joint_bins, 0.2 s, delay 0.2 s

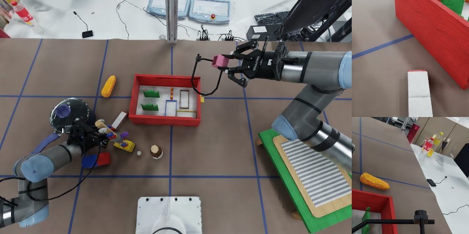R joints 50 -73 105 -22 111 -5, 547 -183 351, 47 74 -49, 86 -25 45, 35. L joints -17 -91 -97 -157 -67 -44, 407 287 45, 61 -36 -71, -51 -86 -1, 41. Camera 188 -20 788, 36 -1 -93, 0 -100 1

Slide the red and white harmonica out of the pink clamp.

128 128 128 128 128 128 0 128 128 128 128 128 128 120
